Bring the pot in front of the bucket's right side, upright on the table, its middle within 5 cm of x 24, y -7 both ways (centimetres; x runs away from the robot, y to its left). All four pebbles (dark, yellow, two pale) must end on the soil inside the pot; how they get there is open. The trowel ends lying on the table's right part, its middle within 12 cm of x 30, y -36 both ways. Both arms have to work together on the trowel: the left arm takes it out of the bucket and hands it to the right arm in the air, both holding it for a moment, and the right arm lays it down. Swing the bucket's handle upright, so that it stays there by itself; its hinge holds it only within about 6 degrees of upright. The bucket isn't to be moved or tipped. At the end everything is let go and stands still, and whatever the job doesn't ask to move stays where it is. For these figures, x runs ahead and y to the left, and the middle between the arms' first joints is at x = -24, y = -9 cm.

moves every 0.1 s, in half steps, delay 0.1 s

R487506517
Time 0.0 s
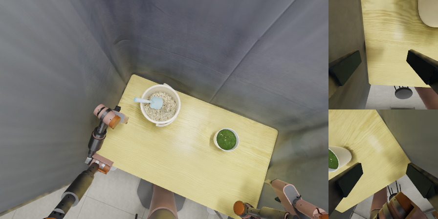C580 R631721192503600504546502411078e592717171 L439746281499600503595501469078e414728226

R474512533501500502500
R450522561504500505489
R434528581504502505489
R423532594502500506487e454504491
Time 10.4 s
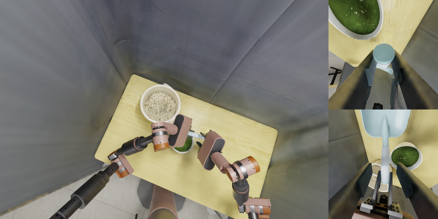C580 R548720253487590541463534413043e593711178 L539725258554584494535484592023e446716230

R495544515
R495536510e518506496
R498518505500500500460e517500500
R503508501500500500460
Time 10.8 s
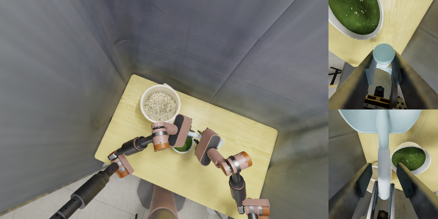C580 R547728256487591540463533413033e594714176 L539725258554584494535484592023e446716230

R500500500500500500476
R499500498500500500483
R500500500500500500483
R500500500500500500483
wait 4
L500500500500500500528
L500500500500500500528
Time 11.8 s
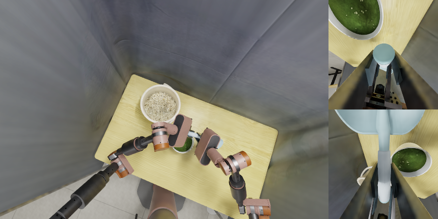C580 R547728256487591540463533413018e595714176 L539725258554584494535484592027e445716230

L500500500500500500518e470486530
Le464482536
Re517492507 L482480504
Re520490508 L472460504501502502500
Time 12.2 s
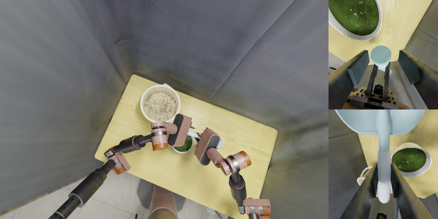C580 R547728256487591540463533413018e595713176 L538725259554584495534484593050e442713235

R524508496494494496490 L444460533510518516509
R543518489487490494490 L418474562516532532509e458406590
R575530479477486489490 L406494587520538544515e458388594
R600536472470482488490 L404508599524542549512
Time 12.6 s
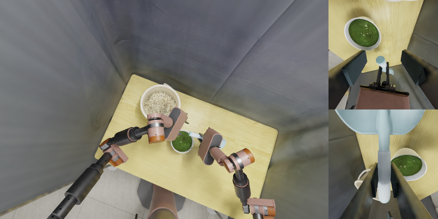C580 R553731255488593534470529409018e600712177 L526719267540592494553483583063e439703245

R615544471467482486490 L405518602523538547510
R619548470467482484490e542488500 L408522606522534543507
R611564472471486485490e533502490 L414528603519528536500
R599578475475490490490 L419530600515522531500
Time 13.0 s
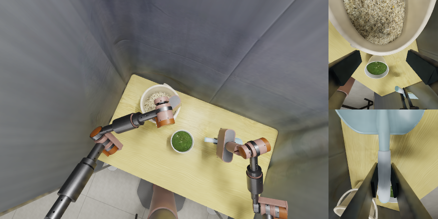C580 R576740249496599511487511401018e610709177 L508723286508600502580492559077e435686255

R578600480483492493490 L438526576512514521500
R565612487492498496490 L456518554507506514500e493494505
R549614489e503546456 L477510530505502507500e499504498
R539610490e491544458 L491504512
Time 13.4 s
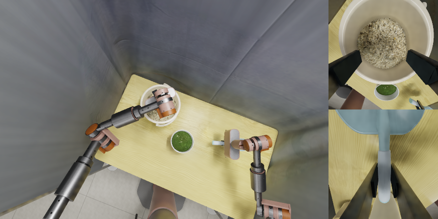C580 R590761245500600501493501400018e615714172 L497727300494599510587500549077e433682258

R523584494 L498500505
R513558495 L496500506
R508540499 L496500506
R504534501 L496500506
